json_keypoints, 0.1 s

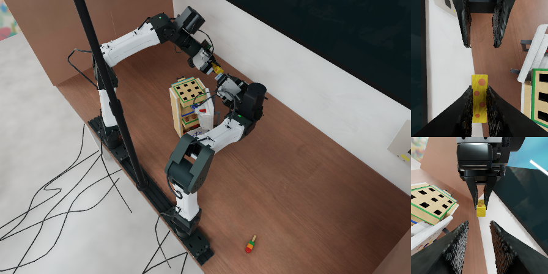R 389 -16 350, 25 97 -5, 75 -16 65, 36. L 410 63 351, 49 -54 -68, -74 15 -65, 22. Camera -168 -549 1070, 38 44 -81, 76 -65 0
{"right": {"points": [359.5, -132.4, 356.0, 368.2, -11.8, 332.2, 410.3, -20.8, 368.8]}, "left": {"points": [350.6, 127.4, 433.4, 394.2, 66.0, 337.7, 425.1, 59.7, 364.9]}}

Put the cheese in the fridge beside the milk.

{"right": {"points": [358.8, -133.1, 356.9, 367.3, -12.3, 332.8, 409.9, -21.6, 370.4]}, "left": {"points": [347.7, 124.1, 435.3, 397.5, 58.5, 347.5, 412.2, 55.2, 360.6]}}
